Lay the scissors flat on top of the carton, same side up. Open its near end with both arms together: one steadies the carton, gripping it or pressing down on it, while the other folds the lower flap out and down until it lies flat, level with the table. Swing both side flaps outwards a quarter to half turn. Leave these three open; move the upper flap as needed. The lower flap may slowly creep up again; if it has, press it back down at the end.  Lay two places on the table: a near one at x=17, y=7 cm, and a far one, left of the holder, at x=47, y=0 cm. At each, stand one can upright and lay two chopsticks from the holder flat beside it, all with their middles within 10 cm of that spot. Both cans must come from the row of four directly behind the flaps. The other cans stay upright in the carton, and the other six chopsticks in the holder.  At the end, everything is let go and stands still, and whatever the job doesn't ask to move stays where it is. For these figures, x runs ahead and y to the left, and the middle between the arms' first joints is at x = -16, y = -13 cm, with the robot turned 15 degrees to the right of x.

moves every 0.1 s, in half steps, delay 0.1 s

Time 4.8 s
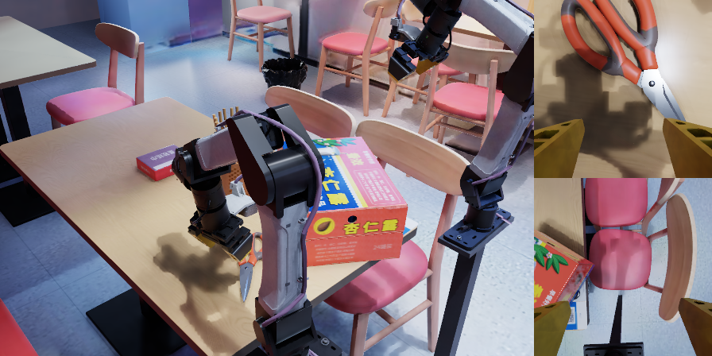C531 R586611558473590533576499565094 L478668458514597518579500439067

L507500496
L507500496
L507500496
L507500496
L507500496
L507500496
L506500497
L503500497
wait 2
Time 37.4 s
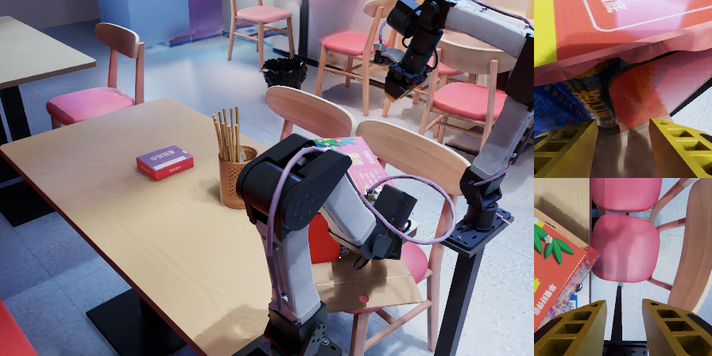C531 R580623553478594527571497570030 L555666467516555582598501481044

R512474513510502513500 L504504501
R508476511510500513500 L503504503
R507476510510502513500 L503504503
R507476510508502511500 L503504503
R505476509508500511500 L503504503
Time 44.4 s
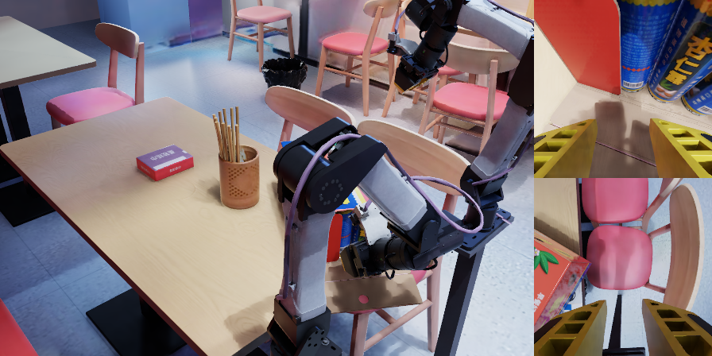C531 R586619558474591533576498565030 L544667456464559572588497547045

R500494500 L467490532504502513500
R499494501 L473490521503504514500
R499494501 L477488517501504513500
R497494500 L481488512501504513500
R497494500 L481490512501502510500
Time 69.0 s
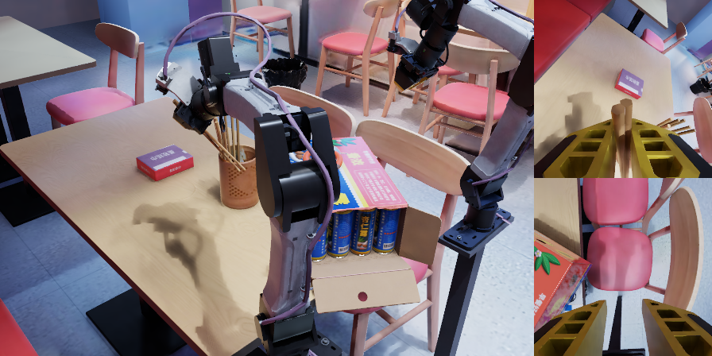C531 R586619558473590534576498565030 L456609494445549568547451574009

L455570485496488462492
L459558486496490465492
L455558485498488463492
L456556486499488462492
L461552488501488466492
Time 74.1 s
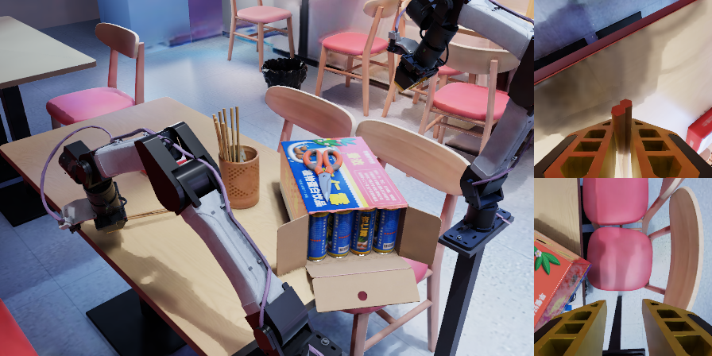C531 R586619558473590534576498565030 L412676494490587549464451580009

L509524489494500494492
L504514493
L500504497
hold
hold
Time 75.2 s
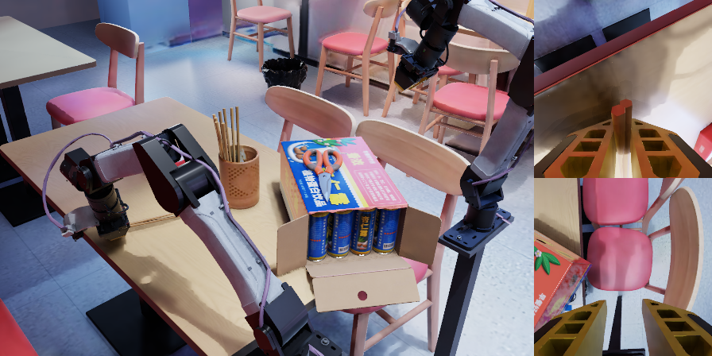C531 R586619558473590534576498565030 L414680492493588546462455581009

L497498503
L497498503
hold
hold
L499498501501500501519
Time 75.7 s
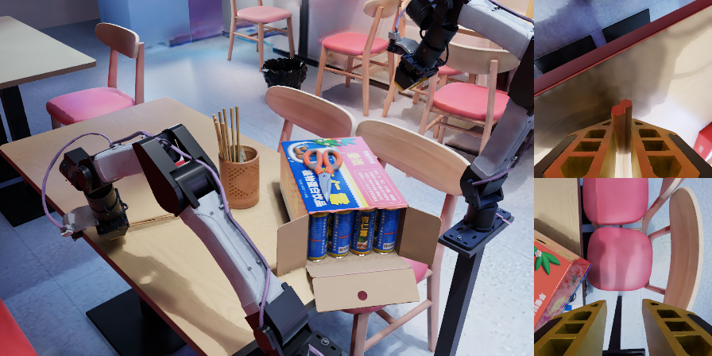C531 R586619558473590534576498565030 L413679492493588546462455581009

L499498501501500501519
L499498501501500501515
hold
L503502497
L503502497
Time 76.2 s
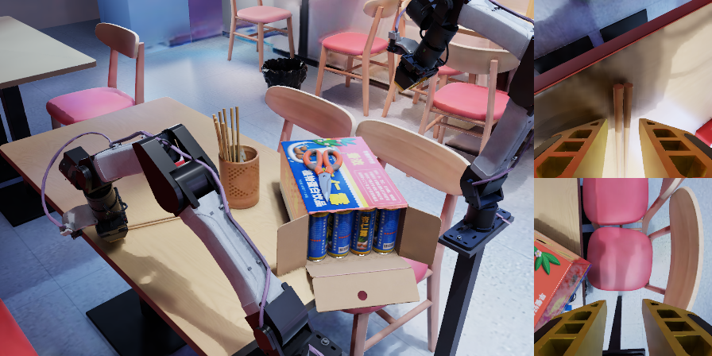C531 R586619558473590534576498565030 L413679493492588547463453580026

L503460497503508511500
L503416497509518524500
L506382497515526536500
L503348503522532546500
L507350510527534551500
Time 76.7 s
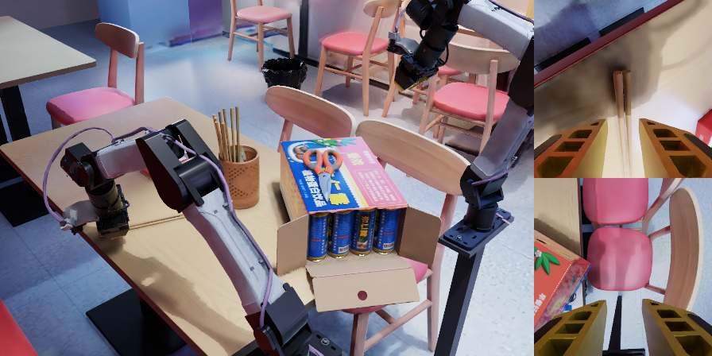C531 R586619558473590534576498565030 L415673491491587549471451582026

L518374513527534551500
L537410512526536550507
L545428518526538550507
L548432524527538551500
L550424532531540556500
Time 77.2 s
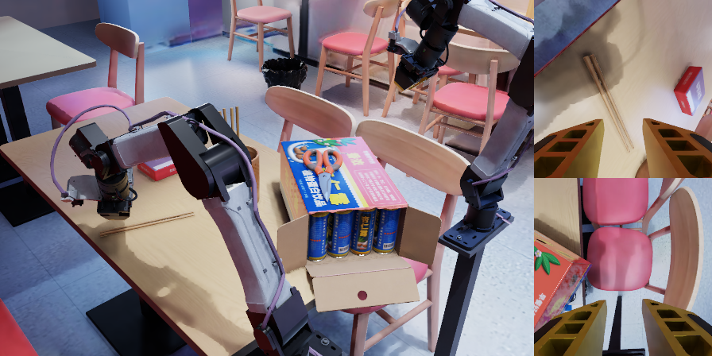C531 R586619558473590534576498565030 L420659489480577560499438579033

L554418536533540557500
L555414534534540559500
L553412532536540560507
L555414531537540559507
L557416531536540557500
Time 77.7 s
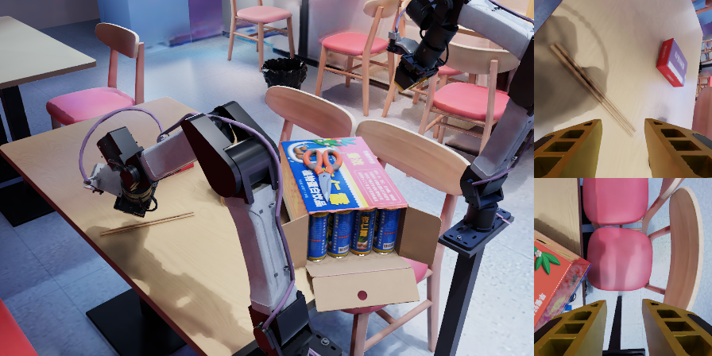C531 R586619558473590534576498565030 L431654490476562575534433566039

L559416529534542559500
L562414529534542559500
L565414527536542560500
L567416524536540560507
L569416523536540560507
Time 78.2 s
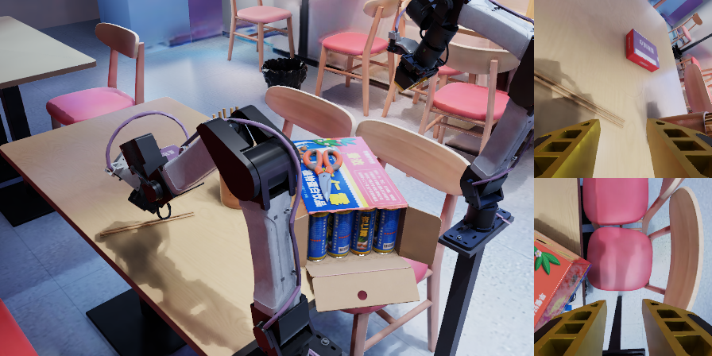C531 R586619558473590534576498565030 L441649492479547586560437549041

L570416521537540559500
L570414518537540559500
L573416516537542559500
L578416514536542560500
L579416513536542560506
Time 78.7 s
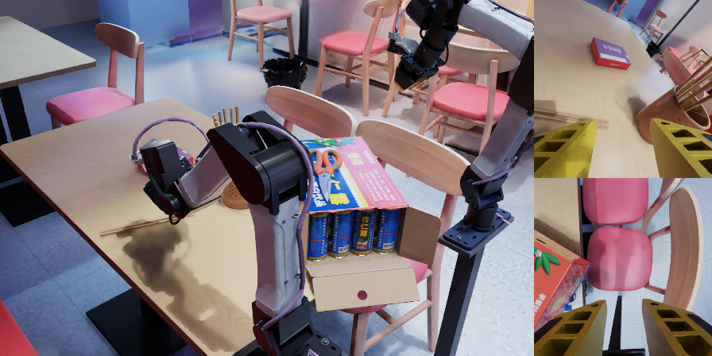C531 R586619558473590534576498565030 L452643494489529595584452524046

L580418511536540560506
L582420513537540559500
L585424513536540557500
L584428527537538556500
L583430537537536553500
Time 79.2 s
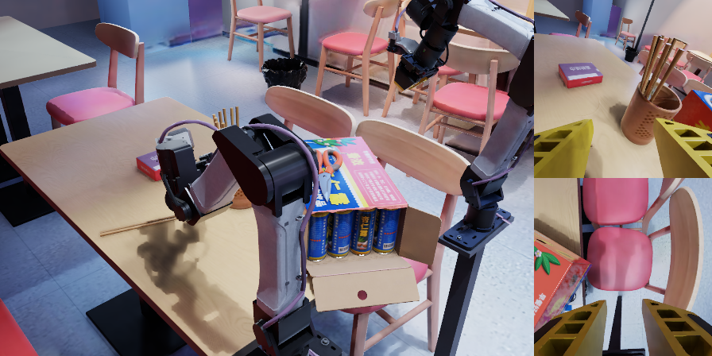C531 R586619558473590534576498565030 L463636497504515599597475500051

L565442530530528540500
L543460536524518527500
L525462540521510519500
L522462546521508516500
L518462541518504513500
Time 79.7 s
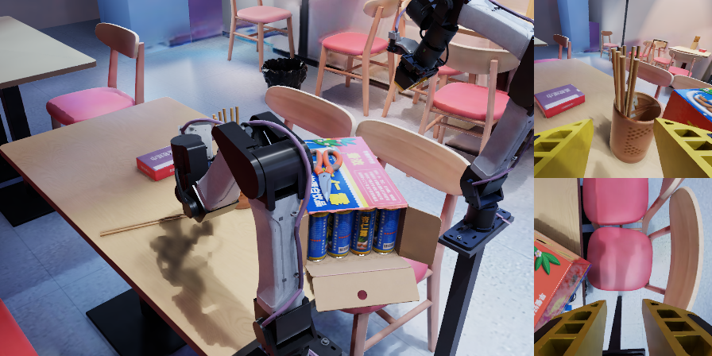C531 R586619558473590534576498565030 L471634504515507599598487486051

L512462527517502512500
L509468521514500512500
L510474519510500510500
L510482519507502510500
L510484519505502509500
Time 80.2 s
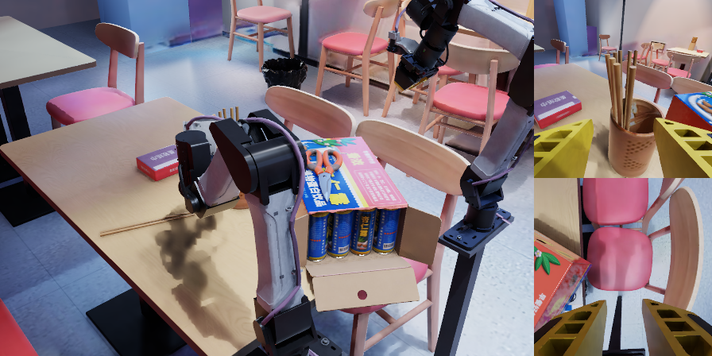C531 R586619558473590534576498565030 L472633508515505599598490486051

L510490519503502509500
L511494517501502507500
L511490514504502507500
L510486510504502507500
L510484507507502507500
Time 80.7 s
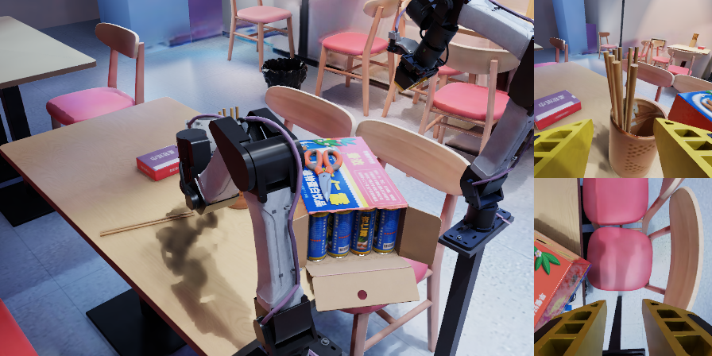C531 R586619558473590534576498565030 L472635510515508599598490486051

L508480506507502507500
L511478506507502507500
L511478506507502507500
L510478504507502507500
L510476504510502507500
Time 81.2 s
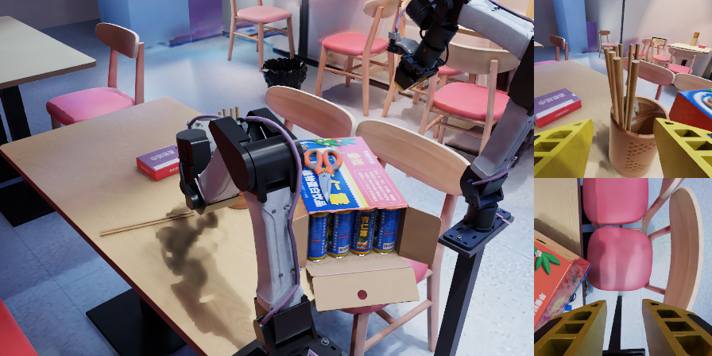C531 R586619558473590534576498565030 L472636510515509599599490486051

L510476504510502507500
L510476504510502507500
L510476504510502507500
L510476504510502507500
L510476504510502507500
L508478506508502506500
L506480503506502506500
L501486501
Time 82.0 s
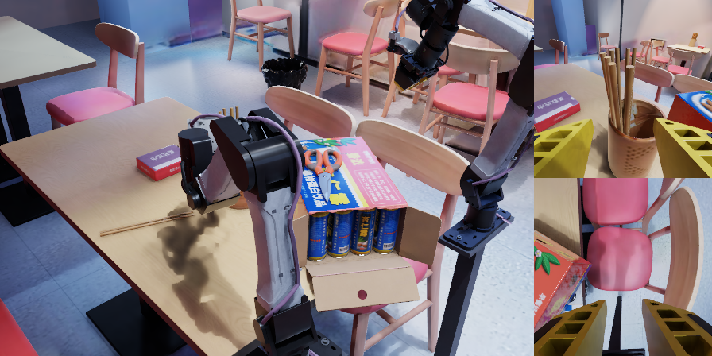C531 R586619558473590534576498565030 L473634511516507599599492485051

L501488501
L501488501
L500488500
L500488500
L500488500
L501488501
L501488501
L500488500
L500490500
L500490500
L505490517
L509490530
L511492537
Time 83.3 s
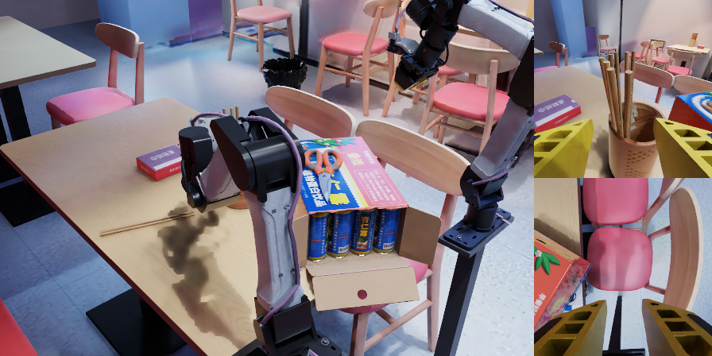C531 R586619558473590534576498565030 L473633512516506599599494485051

L508502534
L502506528
L500506523
L500506517
L498508516
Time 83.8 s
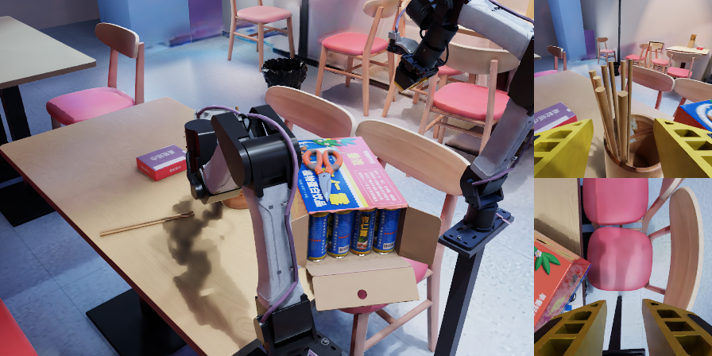C531 R586619558473590534576498565030 L475632519516504599599495484051

L500508517
L501508518
L503508517
L501506513
L500508508
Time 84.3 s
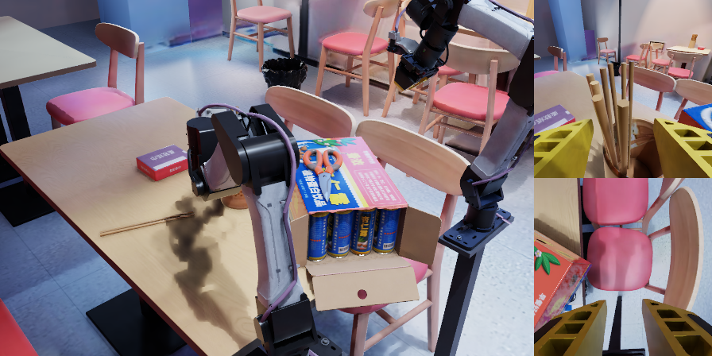C531 R586619558473590534576498565030 L475632522516504599599495484051

L499506504
L500506503
L500506503
L500506503
L500506503
L500506503
L500506503
L500506503
hold
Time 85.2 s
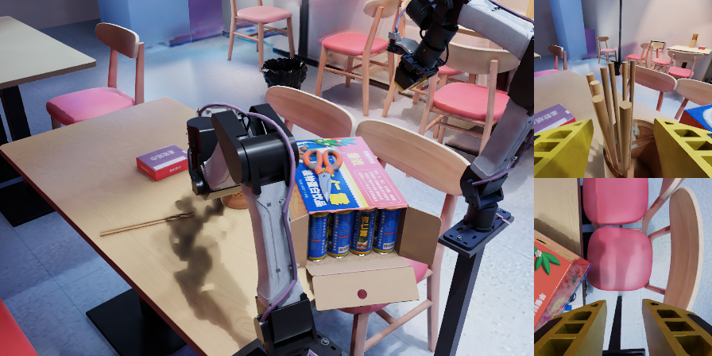C531 R586619558473590534576498565030 L475633522516505599599495484051

hold
hold
hold
hold
hold
L500498500501500499485
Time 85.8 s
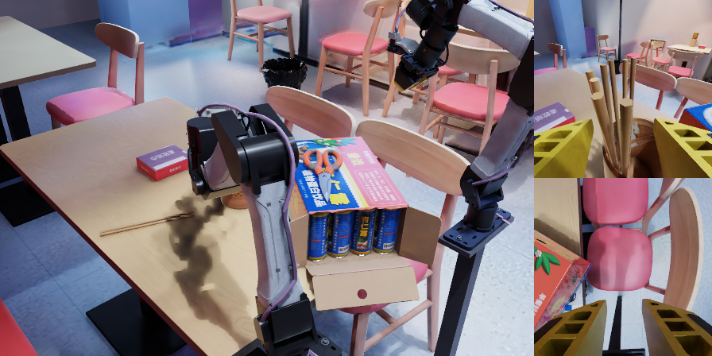C531 R586619558473590534576498565030 L475633522516506599599494485051

L500498500501500499485
L500498500501500499491
hold
hold
hold
L501496499501500501492
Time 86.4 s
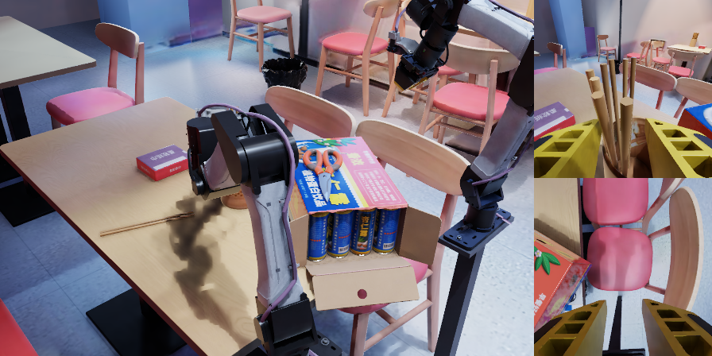C531 R586619558473590534576498565030 L475633522516506599599494485037

L501498499501500501492
L501498499501500501495
hold
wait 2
L499500499500500500492
L499500499500500500492
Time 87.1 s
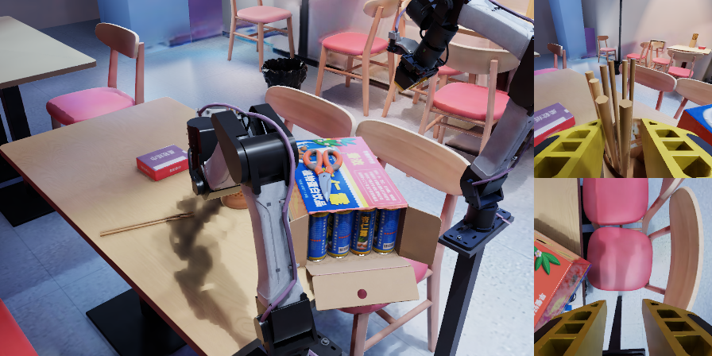C531 R586619558473590534576498565030 L475633522516506599599494484027

L499500499500500500495
hold
hold
hold
L500500500500500500495
L500500500500500500495
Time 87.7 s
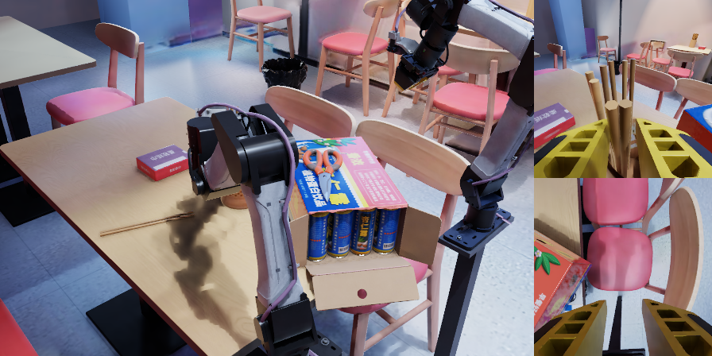C531 R586619558473590534576498565030 L475633522516505599599494484020

L501498501500500500492
L503496503500500500494
L504492504
L506486506
L507482507500500500495
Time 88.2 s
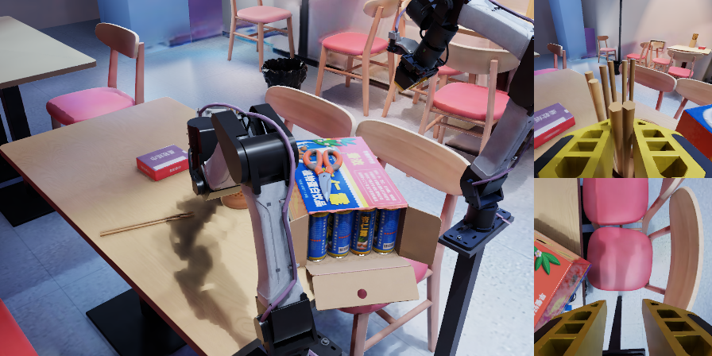C531 R586619558473590534576498565030 L476633522516505599599494484013

L507478507
L504474504500498500489
L501468501
L500444500500498500490
L501418499501500501490
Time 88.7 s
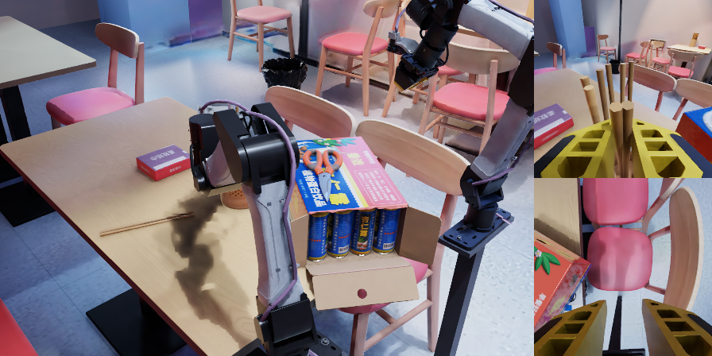C531 R586619558473590534576498565030 L476632524516507599599493485011

L503378497504500501490
L506354494
L507348493
L509356492
L510368493492500497490
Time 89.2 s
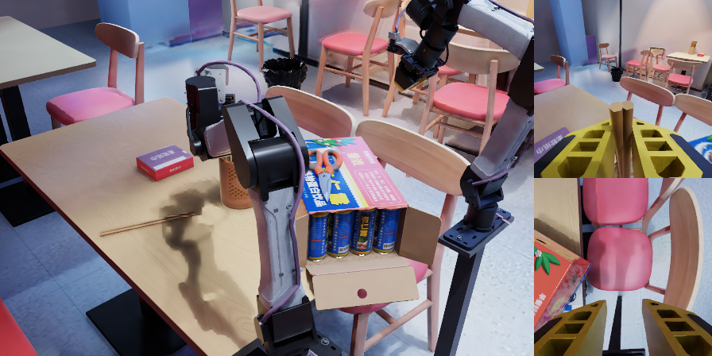C531 R586619558473590534576498565030 L475605525516501599599497484011

L510378493490500496490
L510426490489500494490
L509468486489500494490
L507504487487500496491
L506506489490500496491
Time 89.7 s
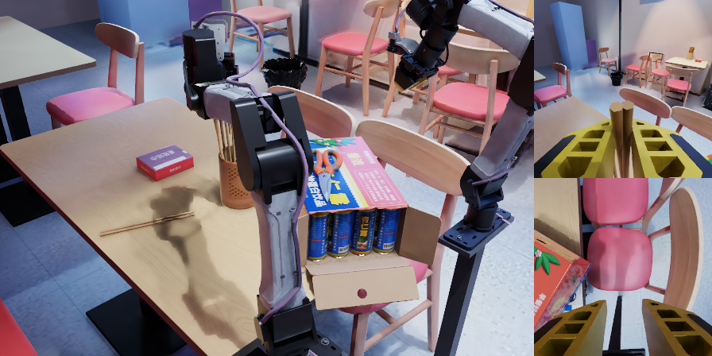C531 R586619558473590534576498565030 L476590526516503599599496484011

L506494489
L506488489
L507484490
L506482489
L506482489
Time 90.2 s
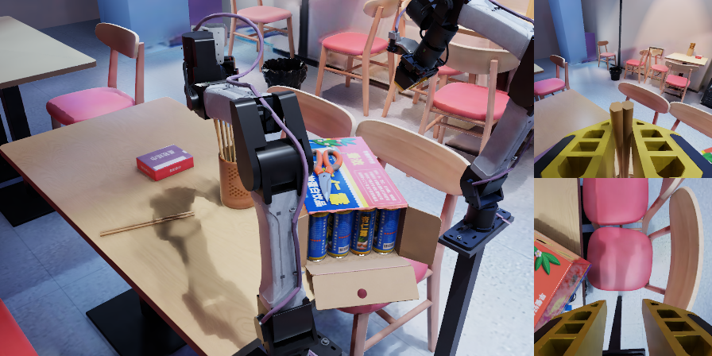C531 R586619558473590534576498565030 L476592526516506599599493484011

L506482489
L507480490
L504480490
L506480489
L506480489
L507480490
L507480490
L504480490
L504480490
L507480490
L507480490
L507480490
L506480489
L504480490
L504480490
L506478492
L506478492
L498478460493494498490
L490480432482490495490
L486478416476488495490
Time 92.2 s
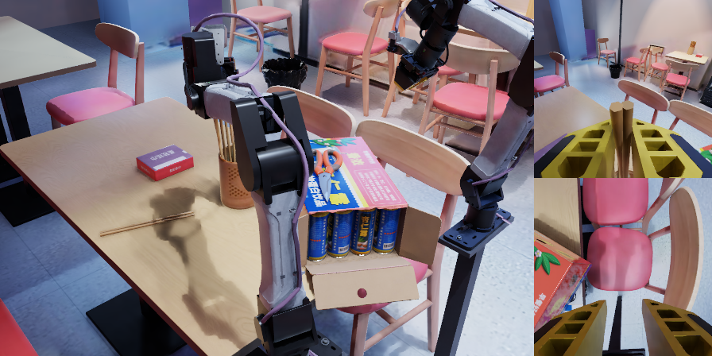C531 R586619558473590534576498565030 L476592524515509598599492485011

L482488406470488492490
L475508405463486491490
L477522419463488491490
L482538418459488492490
L485548415458486491490
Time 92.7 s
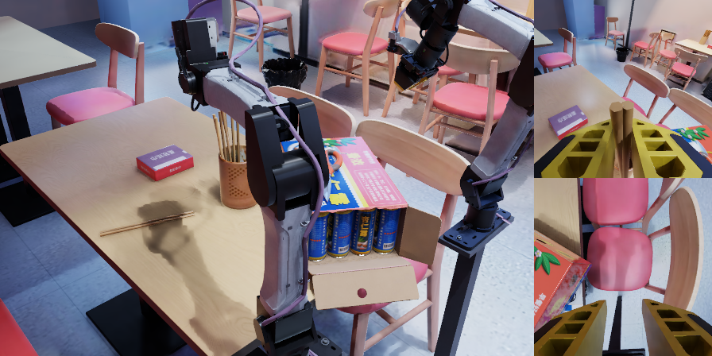C531 R586619558473590534576498565030 L473590509508525597599485495011

L486544425462488492490
L489550425462488492490
L489554425462488492490
L490552432466490494490
L489556428465488492490
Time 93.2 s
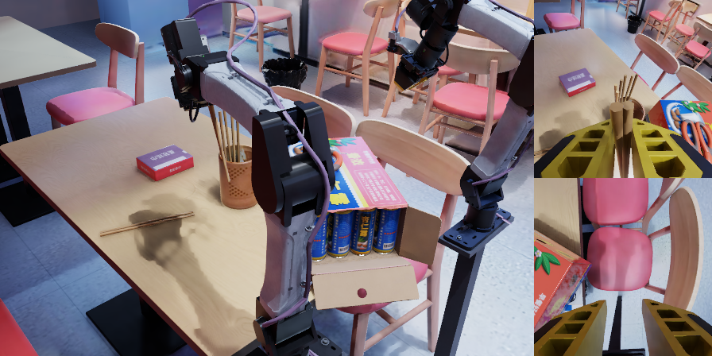C531 R586619558473590534576498565030 L470599497503546589597479508011

L490560426463488494490
L493556432466490494490
L491560428465490492490
L492568422461488491490
L493564429463488491490
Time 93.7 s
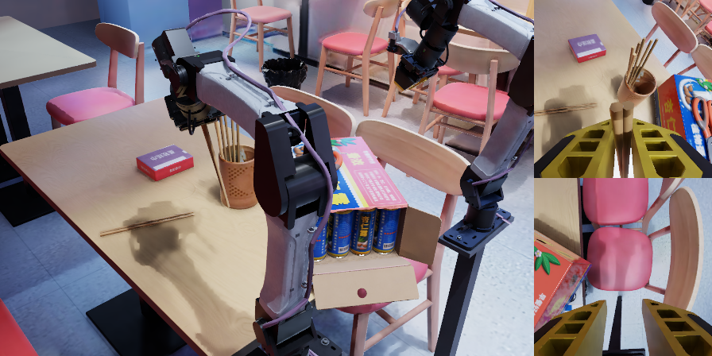C531 R586619558473590534576498565030 L467608487499563578595477520011

L494570425461488491490
L494576422459488489490
L496570426462490489490
L496574424461490488490
L496576421458490488490
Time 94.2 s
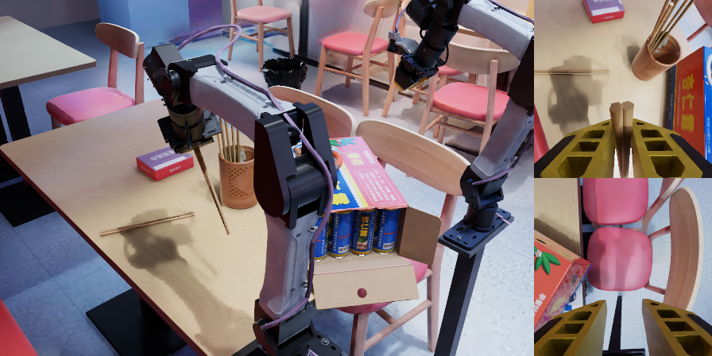C531 R586619558473590534576498565030 L464618476497577563592478532011

L497574428461490488490
L496578424458488485490
L494584422455488485490
L496578429458490485490
L497582425456490484490
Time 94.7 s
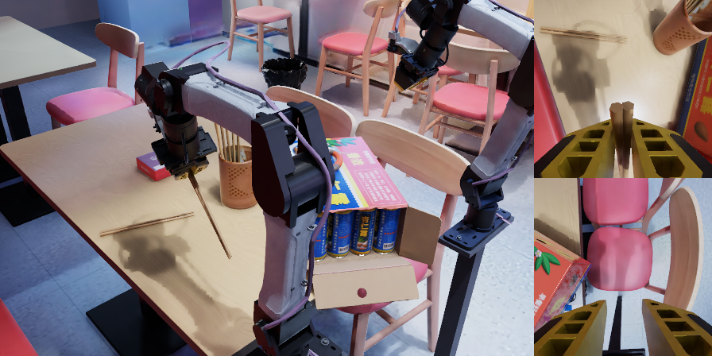C531 R586619558473590534576498565030 L462628465496589546588481544011

L499582421455488482490
L500574425459490484490
L497580428456488484490
L496584432455488482490
L495578441459490484490
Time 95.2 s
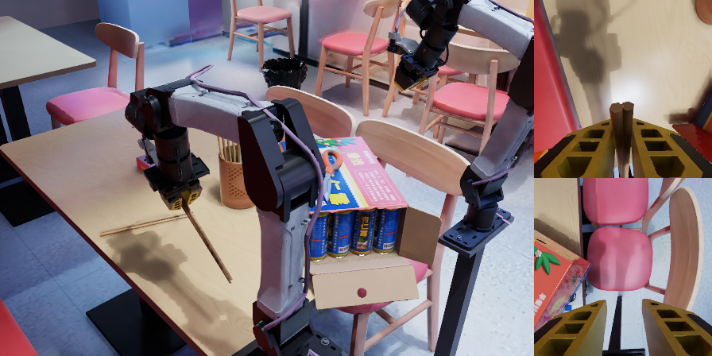C531 R586619558473590534576498565030 L459640456498596527583486554011

L492584455459488484490
L488586470461488485490
L483592480461486485490
L479590493464486485490
L473580507470486490490
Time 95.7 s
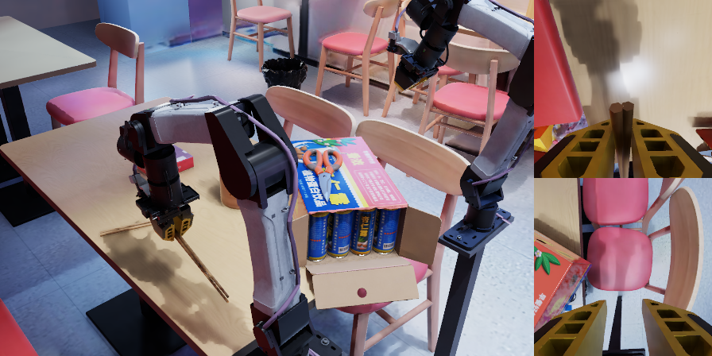C531 R586619558473590534576498565030 L455657452506600505579492561011

L471568516473488492490
L484548510480492494490
L499546499485494495490
L507544487489496494490
L510548485489496494490
